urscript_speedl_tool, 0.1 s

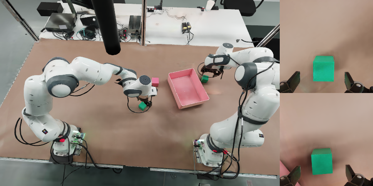R 612 1054 709, 3 100 -2, 95 -3 -29, 85. L 32 1053 440, -1 100 0, 78 1 -63, 85. Camera 1133, 0 89 45, 100 -1 0

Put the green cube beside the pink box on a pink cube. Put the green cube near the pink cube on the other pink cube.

speedl(in_tool([-0.001, 0.004, -0.003, 0.00, -0.01, -0.06]), a=5) # right
rq_move(0) # right
speedl(in_tool([-0.003, 0.002, 0.003, 0.00, 0.00, 0.00]), a=5) # left
rq_move(1) # left
